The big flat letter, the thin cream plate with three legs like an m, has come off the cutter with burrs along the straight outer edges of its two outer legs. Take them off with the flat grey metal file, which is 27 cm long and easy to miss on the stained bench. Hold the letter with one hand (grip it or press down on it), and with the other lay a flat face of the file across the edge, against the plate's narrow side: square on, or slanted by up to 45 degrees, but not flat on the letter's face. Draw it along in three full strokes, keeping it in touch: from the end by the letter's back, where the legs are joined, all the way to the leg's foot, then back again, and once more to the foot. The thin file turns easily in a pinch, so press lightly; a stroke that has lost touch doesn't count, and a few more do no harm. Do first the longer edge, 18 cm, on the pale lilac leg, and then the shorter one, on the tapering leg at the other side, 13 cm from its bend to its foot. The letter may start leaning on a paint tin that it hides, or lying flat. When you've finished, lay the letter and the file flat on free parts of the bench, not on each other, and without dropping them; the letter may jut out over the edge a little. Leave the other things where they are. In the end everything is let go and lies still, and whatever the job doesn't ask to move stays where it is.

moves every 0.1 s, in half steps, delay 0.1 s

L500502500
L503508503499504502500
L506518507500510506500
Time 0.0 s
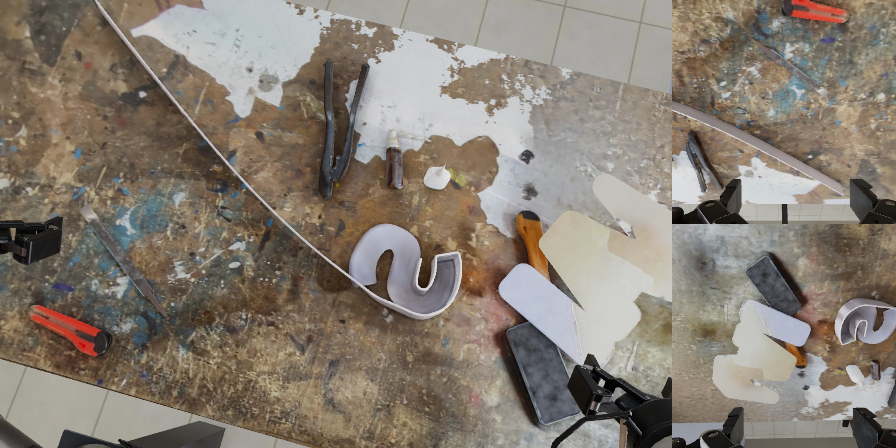C576 R584689252514587547404500528087 L408692299511588546403499524088

L512528511499518511500
L515542515498526515500
L519556517495534518500
L522568521494542523500
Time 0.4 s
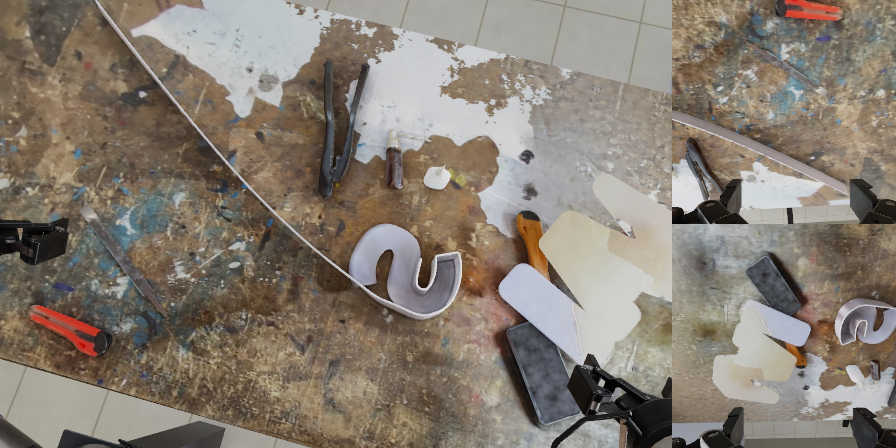C576 R584689252514587547404500528087 L409695300510589545405495531088

L525582522493550525500
L525592524493556527500
L525604524492562529500
L525612524492568531500
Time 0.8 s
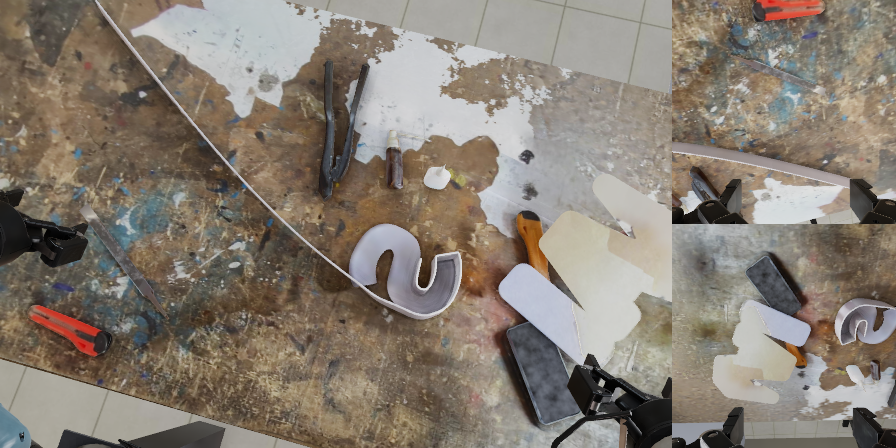C576 R584689252514587547404500528087 L411705302509591540414487549088

L526622520490574532500
L523628516488578532500
L522634512488582532500
L519640507488586532500
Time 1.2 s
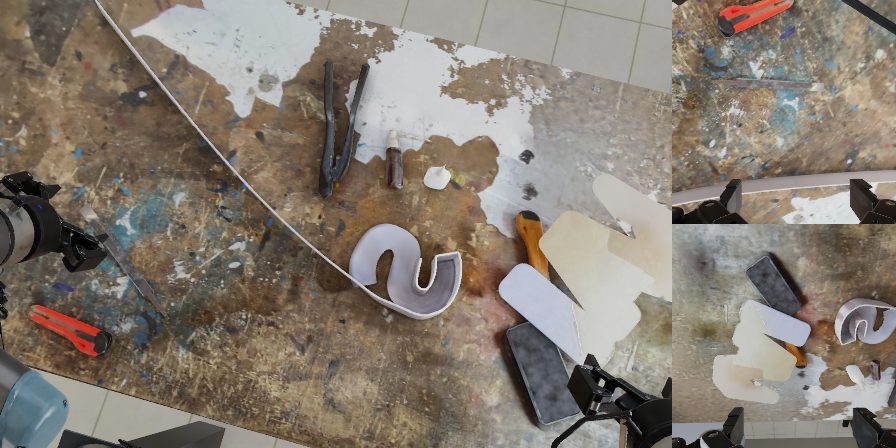C576 R584689252514587547404500528087 L414719305508594534434479573088

L517644501486588531500
L513646496486590531500
L510646491485590529500
L506646486485592527500
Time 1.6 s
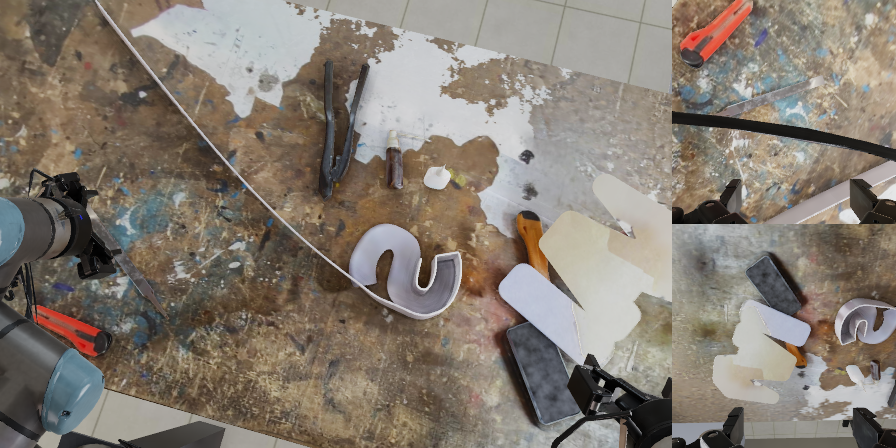C576 R584689252514587547404500528087 L417736305506596526468477592088

L503644481484592523500
L499640475483592521500
L496636470485590519500
L493630467484586517500
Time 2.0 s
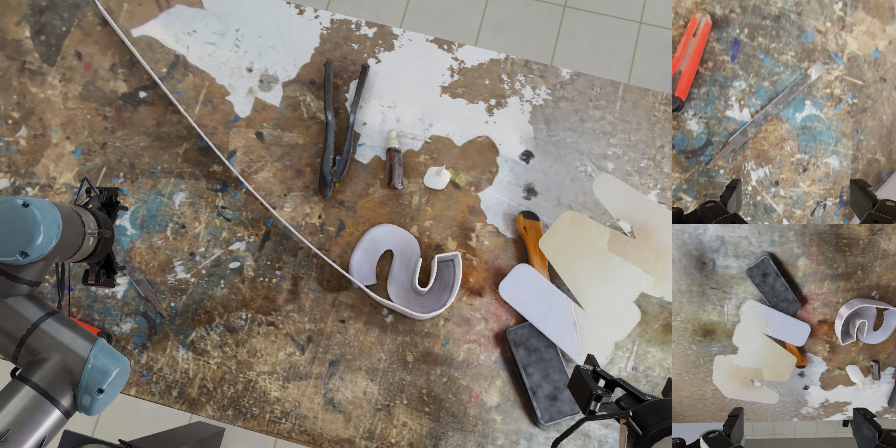C576 R584689252514587547404500528087 L417753303504598517507482598088

L492622463485584515500
L489614460485580513500
L489606460484574511500
L486598458486570508500
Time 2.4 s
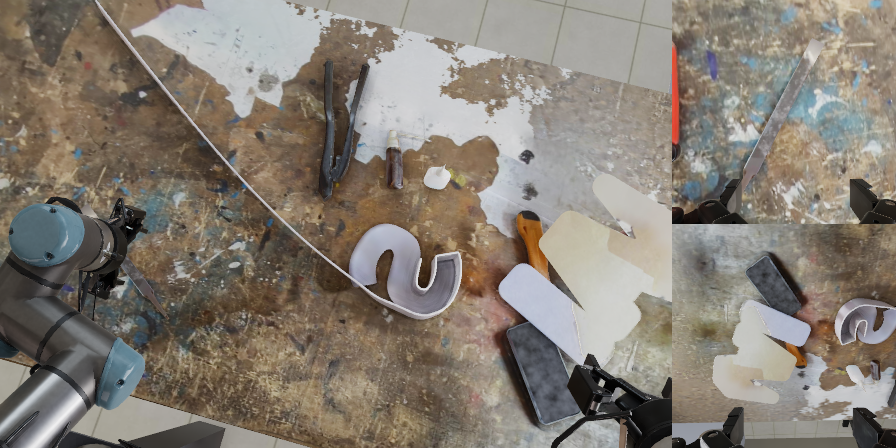C576 R584689252514587547404500528087 L416768299502599510542490590088

L487588460488564508500
L487576462489558505500
L488566466489550505500
L490554472490542503500
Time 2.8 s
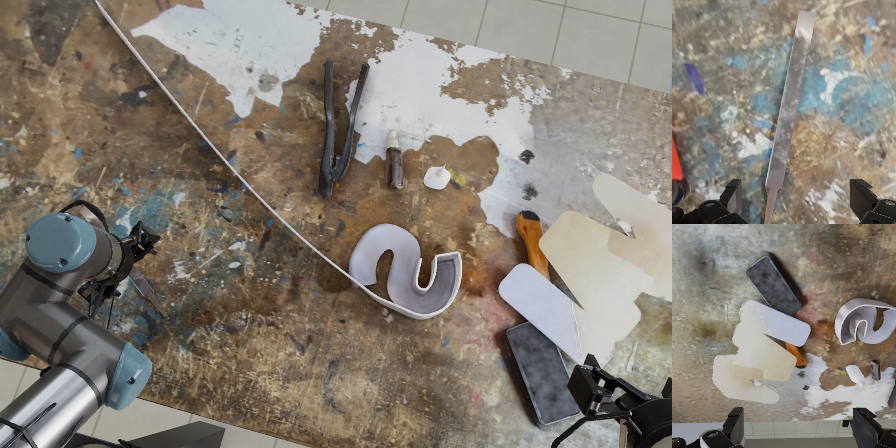C576 R584689252514587547404500528087 L414779295501600504565497575088

L491542476492532502500
L493530483494524502500
L495520489496514501500
L498512494498508501500
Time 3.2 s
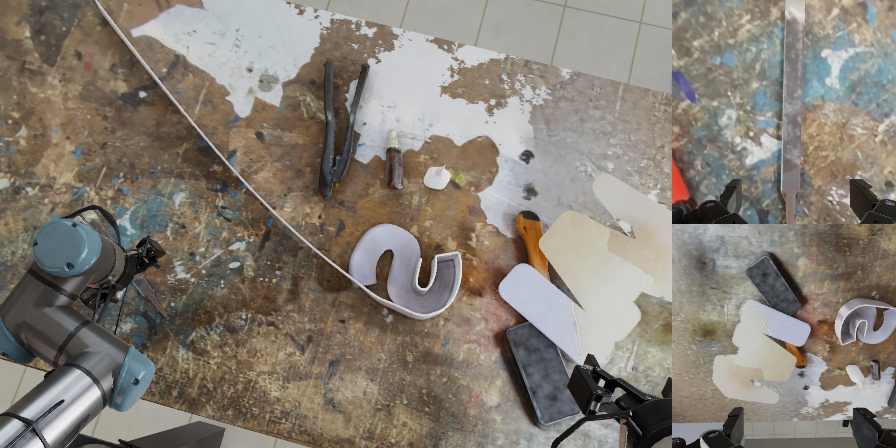C576 R584689252514587547404500528087 L413785292500600500576500565088

L499506496
hold
hold
hold
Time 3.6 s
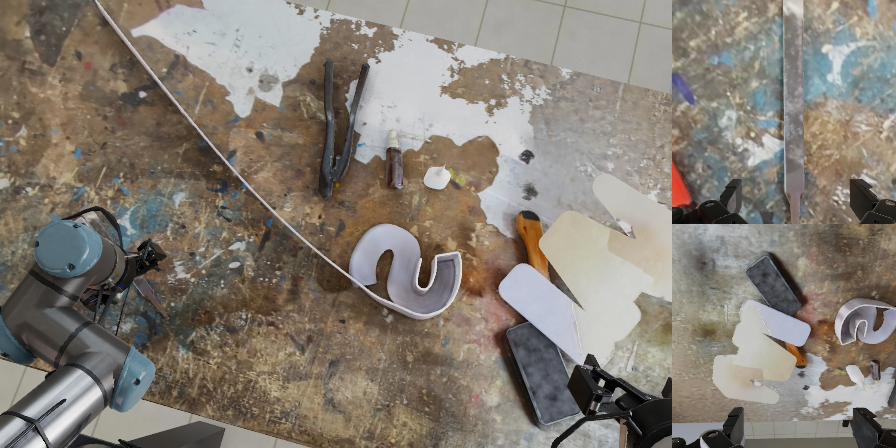C576 R584689252514587547404500528087 L413786291500600500578500563088

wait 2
R507502504499498498500
R526508518495492495500
R555520539488482489500
R589538566482470482500
R619560597475458476500
R641588632468446469500
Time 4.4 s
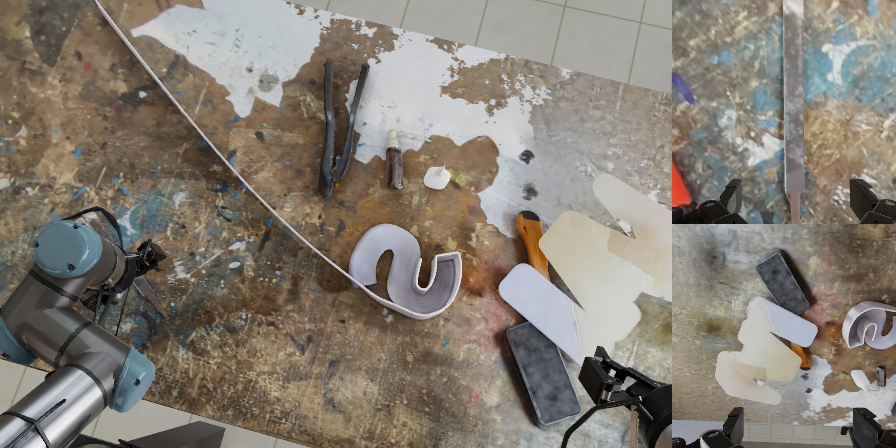C576 R590691256514588545403505522087 L413786291500600500578500563088

R655620664463438465500
R620602637471450473500
R616628658468444469500
R607656678468440468500
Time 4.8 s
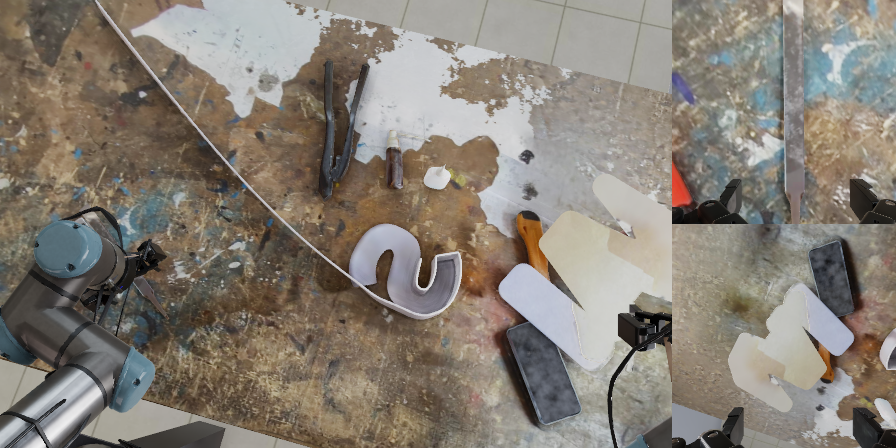C576 R607703272517592536402519498087 L413786291500600500578500563088

R581630645474452474500
R574662664471446471500
R558688675468442469500
R542654640474454474500
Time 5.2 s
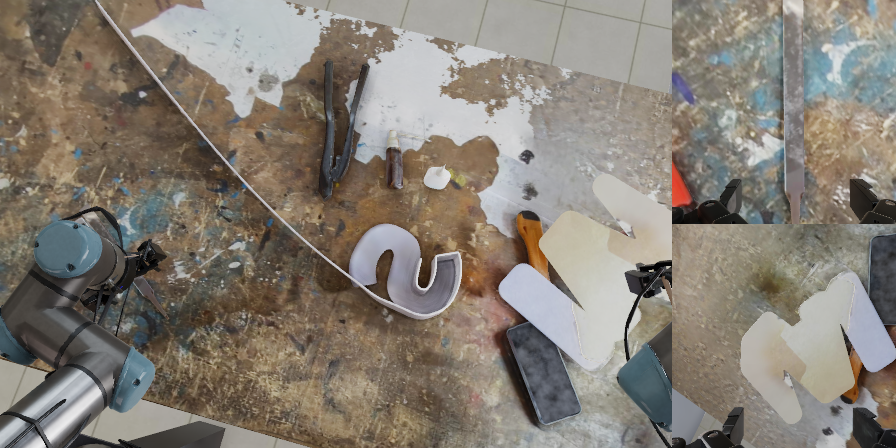C576 R619722294521594528409529471087 L413786291500600500578500563088

R530676650473450472500
R516684645473452472500
R504690640474452474500
R496678624476456476500
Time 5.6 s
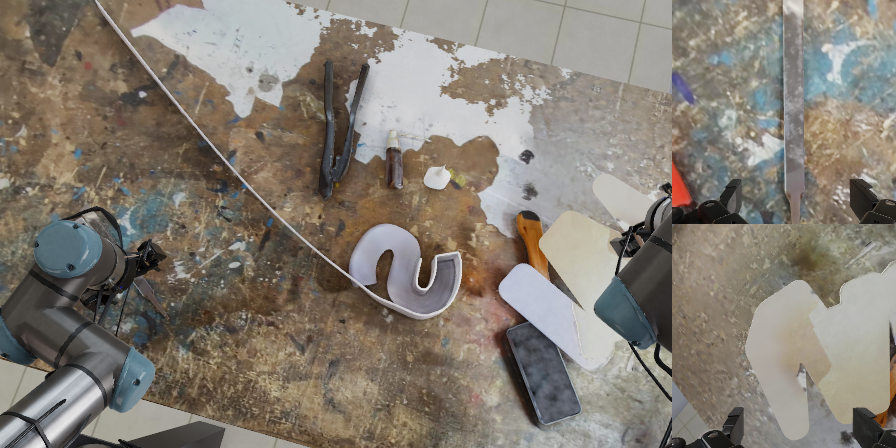C576 R622741309526594523419534452087 L413786291500600500578500563088

R492642596482466482500
R493596562488476487500
R494558537493486491500
R497530519496492495500
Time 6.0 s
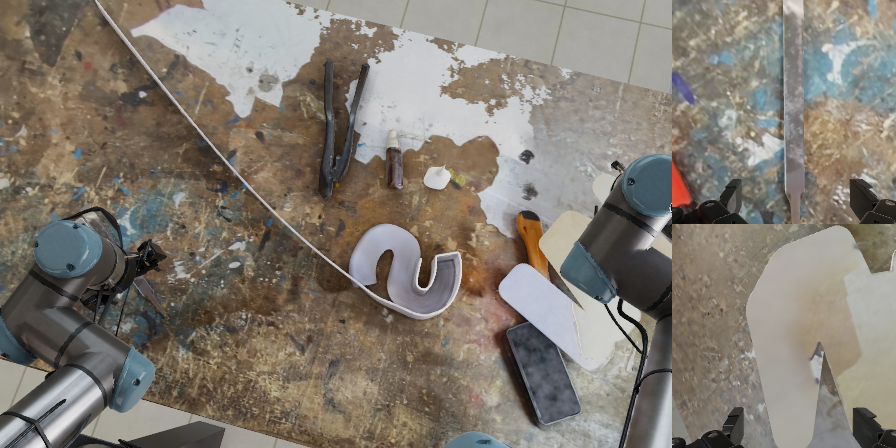C576 R622759321530593519431536437087 L413786291500600500578500563088

R499514511
R500506506
R501502504
R501502502
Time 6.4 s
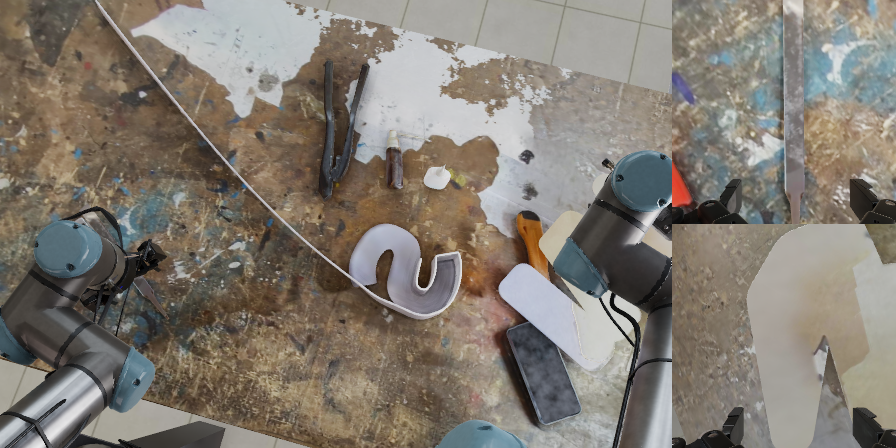C576 R622762323531593519433536435087 L413786291500600500578500563088

hold
hold
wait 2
R502506501501502502482 L499506502500500500460
R503512503501502502482 L497514505500500500460
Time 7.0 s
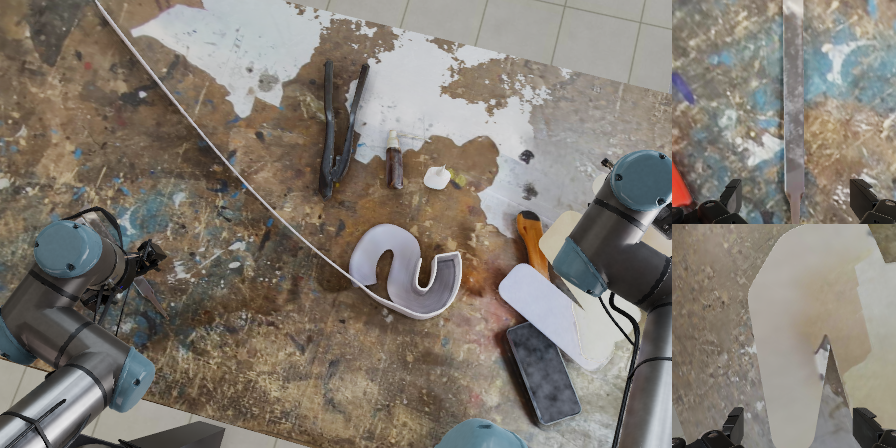C576 R622762323532593519433536435087 L413786291500600500578500563088

R505516505501502502482 L496518507500500500460
R506518507 L496522507
R508518508500500500491 L495524505500500500460
R507518509 L497522503500500500465
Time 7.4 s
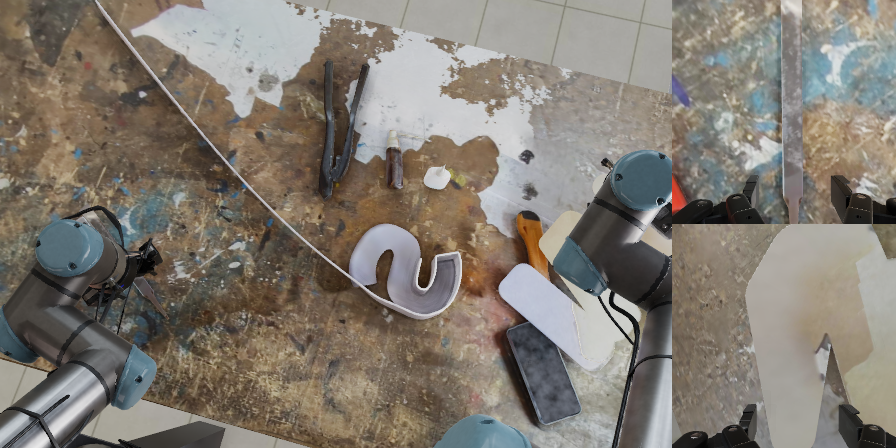C576 R622764324531593519433536435069 L413788292500600500578500563048

R506518507 L497520503500498500479
R505514505 L496516501500498500480
R505512505 L498514501500498500489
R505512503 L498510499
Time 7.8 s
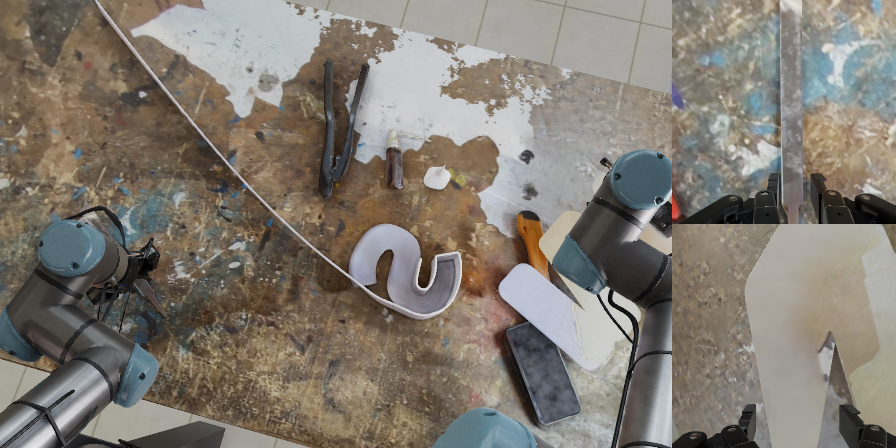C576 R623765325531593519433536435070 L413790292500600500578500563028

R505512503 L498508499
R505510503 L498508499
R505510503 L498506499
R505510503 L498506499
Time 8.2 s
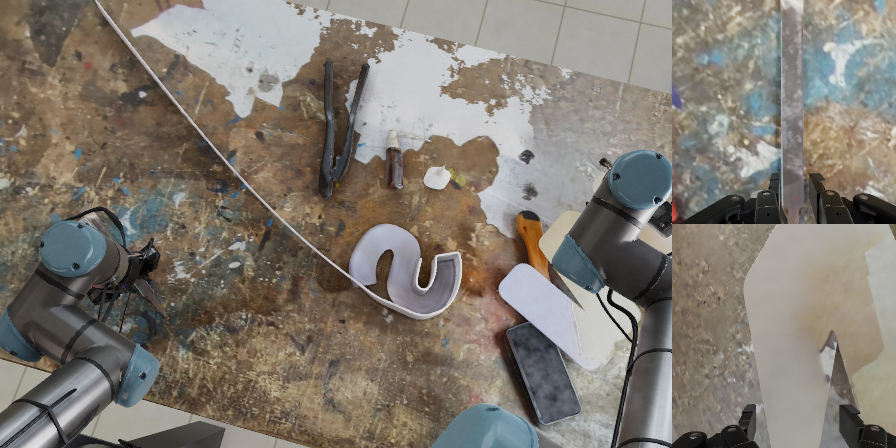C576 R623767325531593519433536435070 L413791292500600500577500563028

R505508503 L498506499
R504508501 L498506499
R504506501 L498506499
R504506501 L498506499
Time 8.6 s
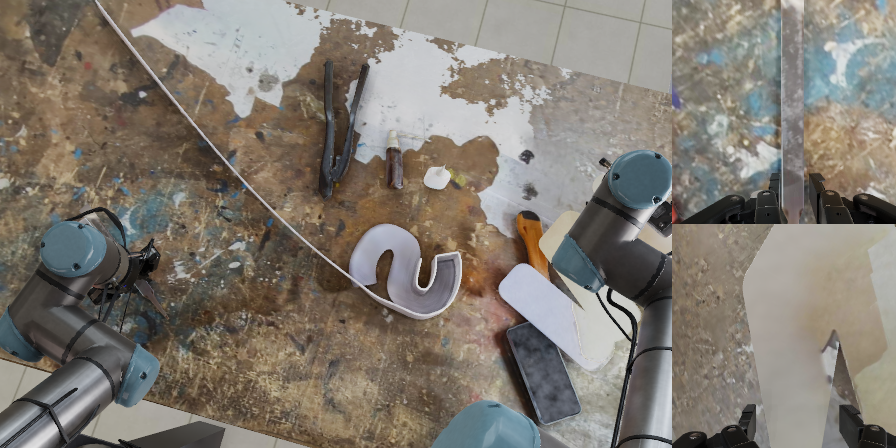C576 R623768326531593519433536435070 L413791292500600500577500563028

R504508501 L498506499
R504508501 L498506499
R504508501 L498506499
R504508501 L499506498
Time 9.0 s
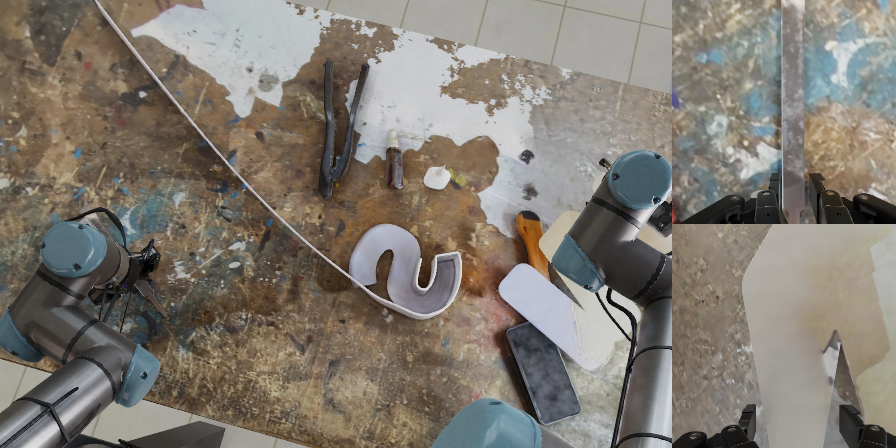C576 R624769326531593519433536435070 L413792292500600500577500563028

R504506501 L500506500
R504506501
R504506501
R502504501
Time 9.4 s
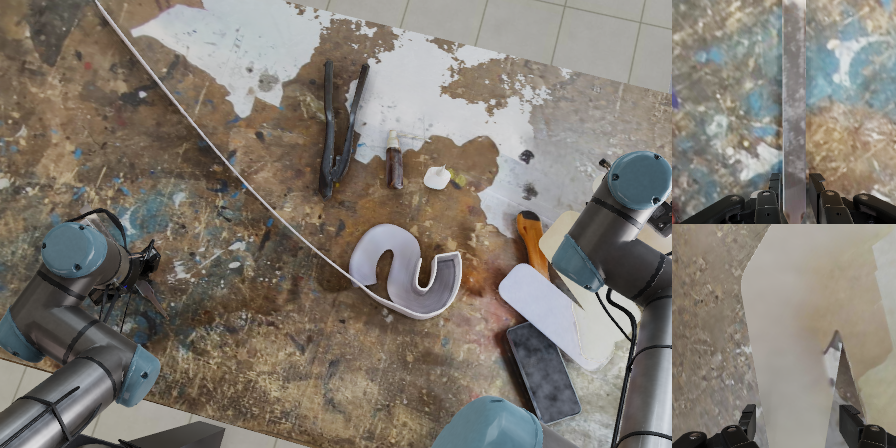C576 R624770326531593519433536435070 L413792292500600500577500564028

hold
hold
hold
hold
hold
L500502500
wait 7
